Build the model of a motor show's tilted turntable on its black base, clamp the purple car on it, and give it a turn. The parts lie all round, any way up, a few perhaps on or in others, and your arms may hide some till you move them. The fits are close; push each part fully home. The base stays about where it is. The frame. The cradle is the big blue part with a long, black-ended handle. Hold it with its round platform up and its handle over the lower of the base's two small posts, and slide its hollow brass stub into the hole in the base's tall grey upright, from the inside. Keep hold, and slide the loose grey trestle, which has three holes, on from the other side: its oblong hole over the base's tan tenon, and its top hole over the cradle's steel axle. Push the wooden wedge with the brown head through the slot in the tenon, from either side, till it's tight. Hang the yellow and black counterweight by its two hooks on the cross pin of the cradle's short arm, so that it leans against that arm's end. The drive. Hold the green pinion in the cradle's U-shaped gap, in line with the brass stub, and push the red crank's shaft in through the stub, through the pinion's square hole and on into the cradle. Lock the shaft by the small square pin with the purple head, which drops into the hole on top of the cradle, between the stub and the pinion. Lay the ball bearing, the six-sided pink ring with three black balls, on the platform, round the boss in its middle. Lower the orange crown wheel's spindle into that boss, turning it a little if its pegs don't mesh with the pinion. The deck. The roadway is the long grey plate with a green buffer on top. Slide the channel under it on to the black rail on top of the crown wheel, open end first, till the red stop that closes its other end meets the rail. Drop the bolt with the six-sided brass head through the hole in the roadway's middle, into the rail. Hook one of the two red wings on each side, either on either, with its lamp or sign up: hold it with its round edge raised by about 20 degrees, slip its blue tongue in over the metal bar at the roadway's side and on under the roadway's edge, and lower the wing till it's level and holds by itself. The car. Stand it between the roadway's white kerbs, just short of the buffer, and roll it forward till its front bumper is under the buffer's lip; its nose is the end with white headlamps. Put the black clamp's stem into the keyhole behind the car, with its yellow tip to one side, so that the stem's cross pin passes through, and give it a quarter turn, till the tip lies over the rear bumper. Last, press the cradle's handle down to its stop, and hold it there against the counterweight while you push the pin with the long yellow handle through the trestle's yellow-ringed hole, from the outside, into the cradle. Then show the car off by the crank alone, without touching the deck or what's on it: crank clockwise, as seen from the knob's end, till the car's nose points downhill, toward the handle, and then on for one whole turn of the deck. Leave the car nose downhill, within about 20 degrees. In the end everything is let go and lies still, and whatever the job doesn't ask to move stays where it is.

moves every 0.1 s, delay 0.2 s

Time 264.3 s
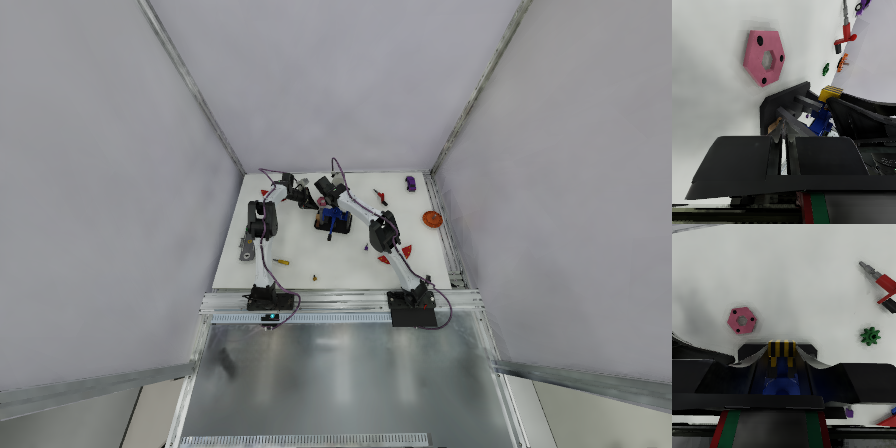C561 R498719406516573567598497480040 L472730403579560512560420501000

R499486502503500502490
R498486502503500502490
R500486501502500502490
R500487501502500502490
R500487501502500502490
R499487501502500502490
R499488501
R499488501
R499489501
R499491501
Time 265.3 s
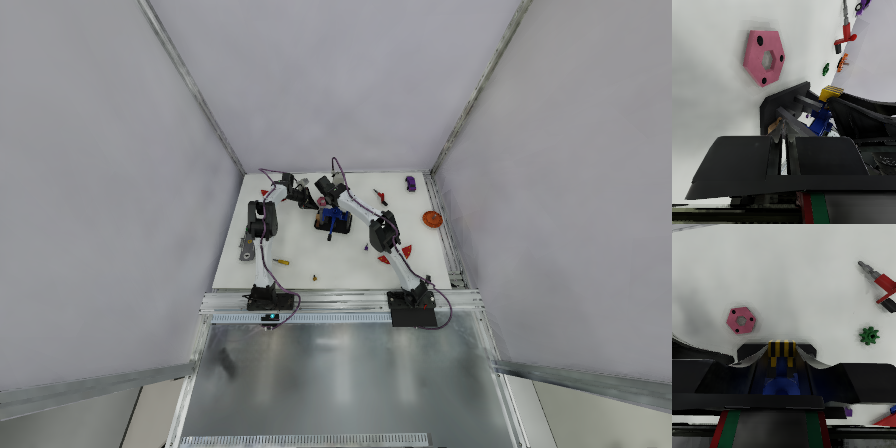C561 R498719406516573567598497480040 L472730403579560512560420501000

R499494501
R499497501
hold
R499502501
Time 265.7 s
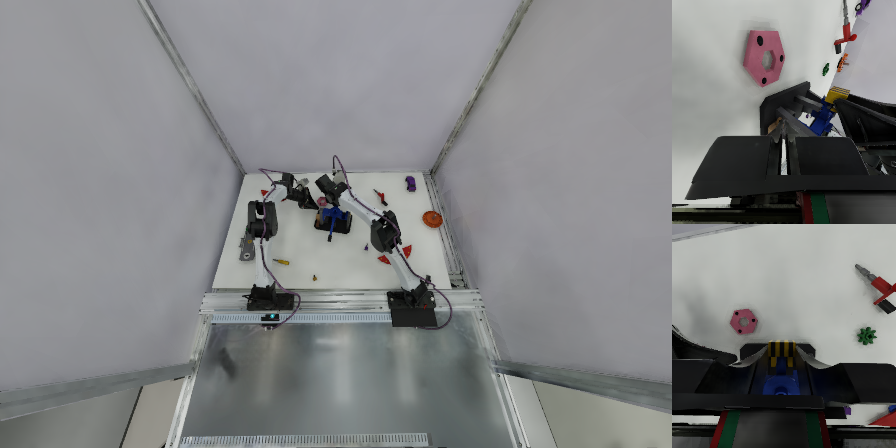C561 R498716406515572568598499480040 L472730403579560512560420501000

R499503501
R498502502
R498502502
R498502502
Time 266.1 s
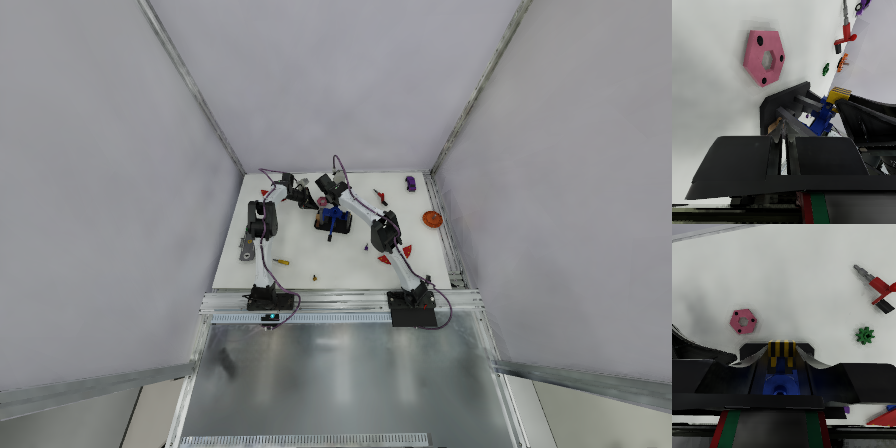C561 R499716406515572567598498480040 L472730403579560512560420501000

R498502502
R498502502
R498502502
R499501501503500498490
R500499501504500497490
R499499501508500494490
R498498501511500491490
R498498501513500490490
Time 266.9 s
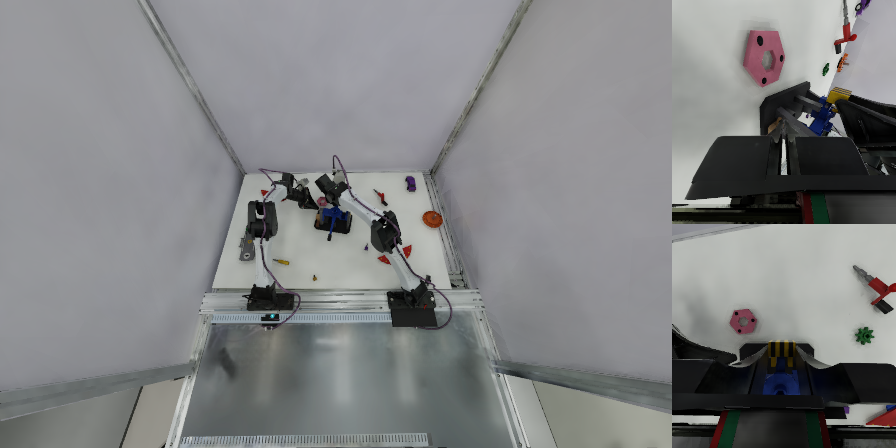C561 R498715406516572568598498480040 L472730403579560512560420501000

R497496502514500490490
R498497502511500493490
R499497502507500495490
R499497502505500498490
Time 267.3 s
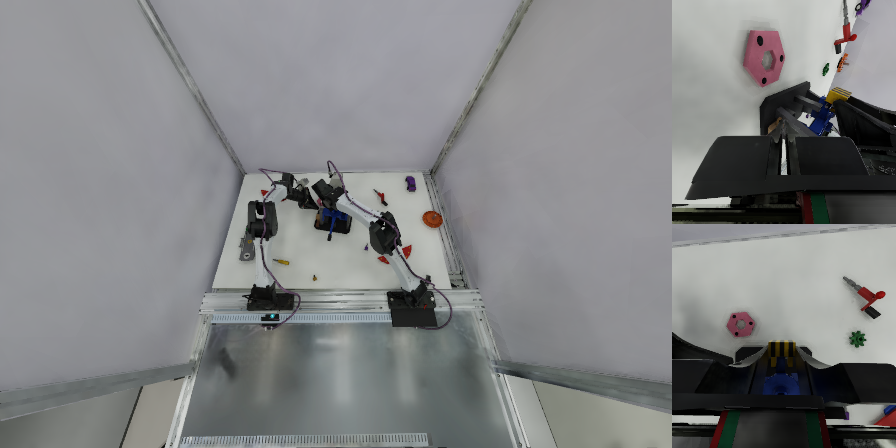C561 R498715406521563574598491480040 L472730403579560512560420501000

R500498502504500499490
R500498502504501499490
R501498502503501499490
R501498502503501499490
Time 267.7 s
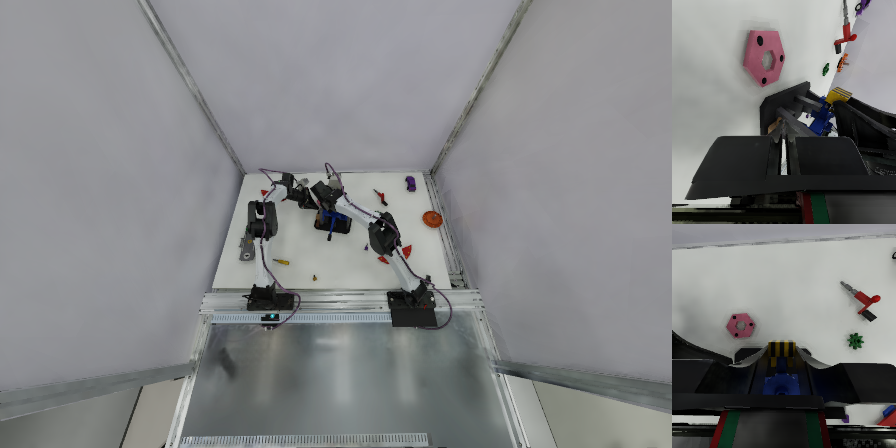C561 R498715406522561576598489481040 L472730403579560512560420501000

R501498502
R502499502
R502498502
R501498501
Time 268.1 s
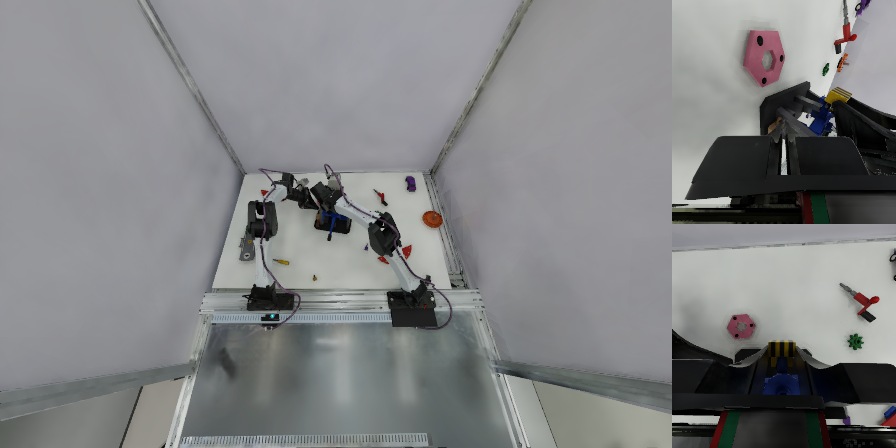C561 R497715406522559577597488481040 L472730403579560512560420501000

R501499501
hold
hold
hold
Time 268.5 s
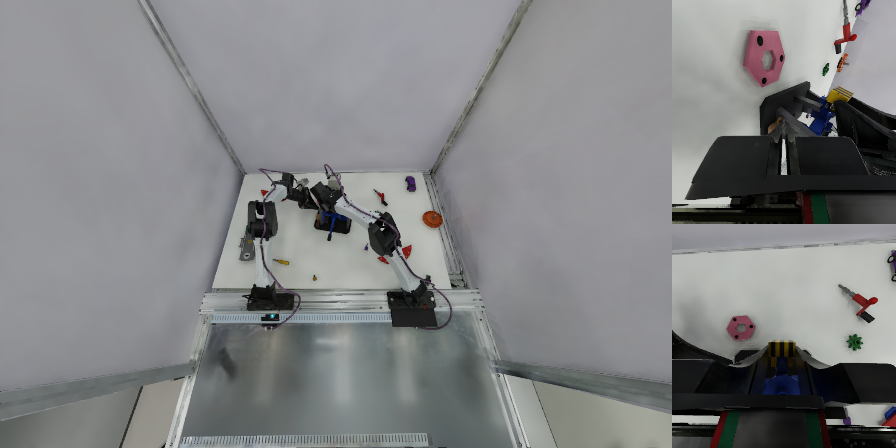C561 R497715406523559578597488480040 L472730403579560512560420501000

R500501500498500501490
R500503500496500501490
R500505500495500502490
R499506500494500502490
R497511499495499503490
R497516499495499502490
R498521498494500502490
R498522499494500502490
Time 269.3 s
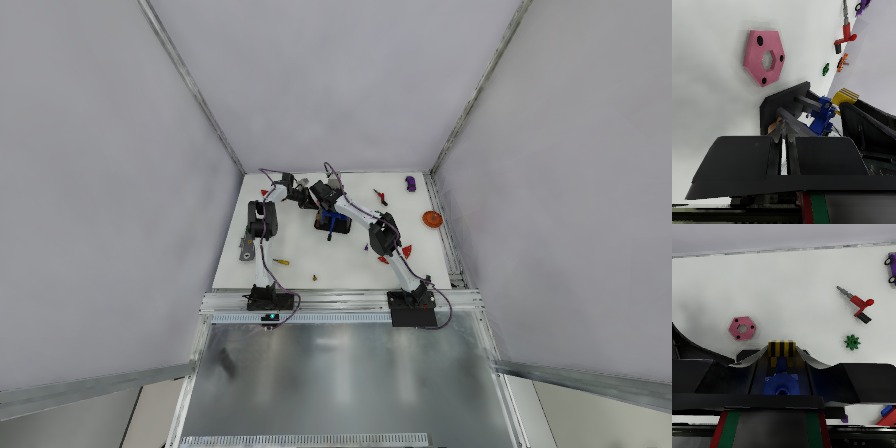C561 R497713406523559578597489480040 L472730403579560512560420501000

R498522499493500502490
R498523499493500502490
R499523499493500502490
R499522499493500502490
R499522499493500502490
